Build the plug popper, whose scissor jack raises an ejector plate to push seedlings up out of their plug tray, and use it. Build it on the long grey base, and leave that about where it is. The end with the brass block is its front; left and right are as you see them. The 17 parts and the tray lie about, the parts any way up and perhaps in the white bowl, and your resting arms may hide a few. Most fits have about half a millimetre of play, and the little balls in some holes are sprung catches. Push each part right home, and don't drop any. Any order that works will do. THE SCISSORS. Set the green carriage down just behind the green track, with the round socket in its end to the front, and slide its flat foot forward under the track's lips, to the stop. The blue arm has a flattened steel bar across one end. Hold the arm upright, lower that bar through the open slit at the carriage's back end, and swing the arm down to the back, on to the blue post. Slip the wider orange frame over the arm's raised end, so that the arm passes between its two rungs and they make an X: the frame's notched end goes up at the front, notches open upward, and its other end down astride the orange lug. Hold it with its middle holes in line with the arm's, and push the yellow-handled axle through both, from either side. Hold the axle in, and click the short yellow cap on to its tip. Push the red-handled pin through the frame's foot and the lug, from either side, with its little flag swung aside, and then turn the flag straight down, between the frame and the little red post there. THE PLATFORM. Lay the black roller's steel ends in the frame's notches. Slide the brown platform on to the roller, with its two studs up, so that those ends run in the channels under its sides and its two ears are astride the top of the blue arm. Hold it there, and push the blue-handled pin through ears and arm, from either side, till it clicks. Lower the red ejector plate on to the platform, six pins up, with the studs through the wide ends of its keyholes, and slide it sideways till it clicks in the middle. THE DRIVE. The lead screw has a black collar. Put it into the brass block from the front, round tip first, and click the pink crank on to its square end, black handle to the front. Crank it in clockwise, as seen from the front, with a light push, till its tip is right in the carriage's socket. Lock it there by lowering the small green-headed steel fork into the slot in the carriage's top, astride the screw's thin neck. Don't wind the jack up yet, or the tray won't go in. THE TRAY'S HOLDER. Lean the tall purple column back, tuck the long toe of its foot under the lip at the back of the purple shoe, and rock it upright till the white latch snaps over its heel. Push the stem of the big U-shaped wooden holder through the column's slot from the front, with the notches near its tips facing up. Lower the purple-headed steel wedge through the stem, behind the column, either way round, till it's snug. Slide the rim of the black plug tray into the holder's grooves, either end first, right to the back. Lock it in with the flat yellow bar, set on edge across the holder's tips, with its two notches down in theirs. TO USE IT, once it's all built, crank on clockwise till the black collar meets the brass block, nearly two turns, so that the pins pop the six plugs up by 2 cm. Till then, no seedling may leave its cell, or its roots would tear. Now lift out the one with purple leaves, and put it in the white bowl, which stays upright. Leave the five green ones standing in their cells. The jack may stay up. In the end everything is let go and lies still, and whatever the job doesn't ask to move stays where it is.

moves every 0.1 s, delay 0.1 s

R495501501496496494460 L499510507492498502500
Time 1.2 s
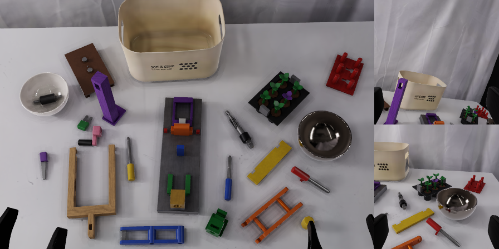C563 R568696302490516598599498511100 L440672295531478593587468463100

R491502502492493488460 L497520515485496505500
R488502503489490483460 L497528519478495506500
R487501503488489480475 L497529520476495506500
R487502504489488479488 L498530517476496506500
R487503504489488479500 L498530515476496506500
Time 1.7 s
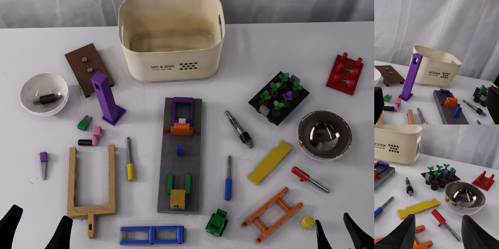C563 R563697303483529594596484523044 L439681300527503596591466476100

R488504504490487479500 L500530513475498505500
R488503504490487479500 L502530511475499503500
R488503504490487479500 L504530508475500502500
R488504504491486479500 L506530506475501501500
R487504505492486479500 L508528505475502499500
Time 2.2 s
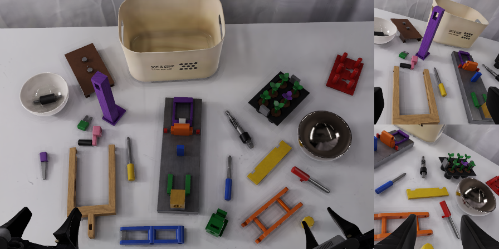C563 R557698304477547585583464543043 L440694304523538590593465491100

R487505505492486479500 L510527504475503498500
R487505505492485479500 L514524503475505495500
R488505505493485479500 L517521502476507493500
R487505505493485479500 L522517503478508490500
R486506505493485480500 L524514504479508489500
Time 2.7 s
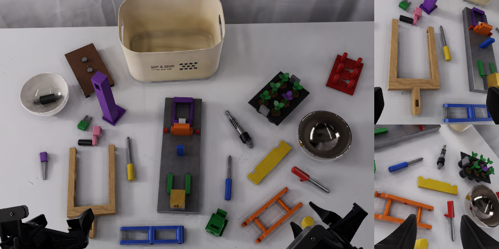C563 R551700306475562575559448562043 L444706305529565570591459500100

R486506505493485480500 L525511506480508486500
R487506505494484480500 L525507508481508484500
R486506504494484480500 L526502512484508481500
R486507504495484480500 L526498515486508479500
R486508504495484480500 L524494521489507477500
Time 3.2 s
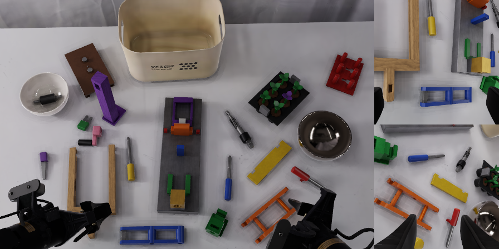C563 R545703307478574564529443577043 L452711308549574547581442506100

R486508505495484480500 L523489524492506475500
R485508505495483480500 L518486530496504474500
R485508504496483480500 L515483534498503473500
R485509503496483480500 L510486525500502481500
R485510503496483480500 L506489514502502489500
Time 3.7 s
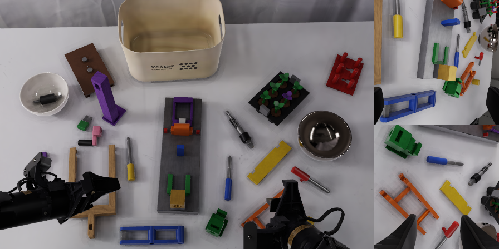C563 R537706308484583554496445583043 L458709319573558537559420510100

R485510503496483480500 L504493505502501495500
R485510503497482480500 L503495502502501497500
R484511502497482480500 L503495502501501497500
R484511502497483480500 L503496502
R484511501497483480500 L503496501
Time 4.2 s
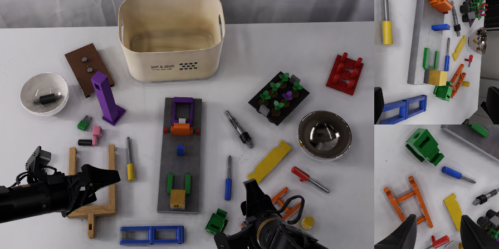C563 R530711308494588547462454581043 L459708321575554537555417509100

R484511501497483480500 L502496502
R485512500497482480500 L502495502
R485513500498482480500 L502495502
R485513499498482480500 L502495502
R484513499498482480500 L502495502
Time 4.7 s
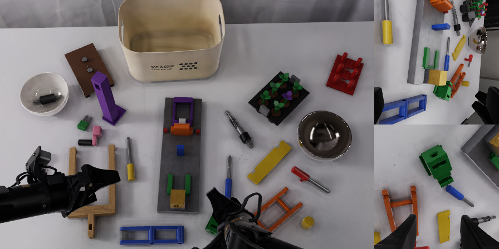C563 R522717308504590544434470569043 L459708321576554537555417509100

R485513498498483481500 L502495502
R488511498499485483500 L503495502
R491509499499488486500 L502496501
R496505500500493490500 L501498501
R497504500500494491500
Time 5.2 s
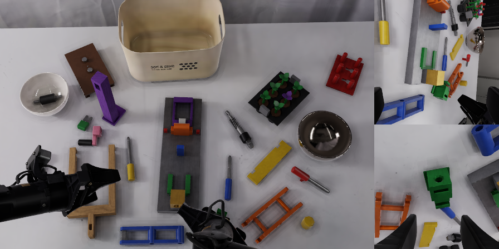C563 R515722306513589544416486553043 L459707321577553536554416509100

R498504500501494492500
R497505500500494491500 L501499501
R496505500500493491500 L501499501
R496504500500493491500
R498504500500494492500
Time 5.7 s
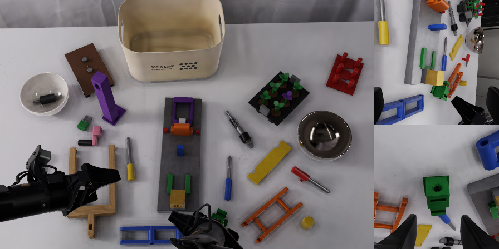C563 R513724305517588544412494547043 L459707321577553536554416508100

R500502501501496494500
R502500502501498496500
R503499502501499497500
R503499502501500497500
R503499502501500497500
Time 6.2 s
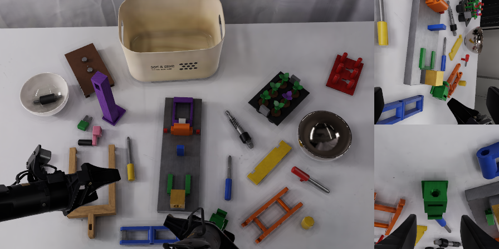C563 R511725304518587545410497543043 L459707321577552537553416508100

R503499502501500497500
R503499502
R503499502
R502499501
R502500501
R502500501
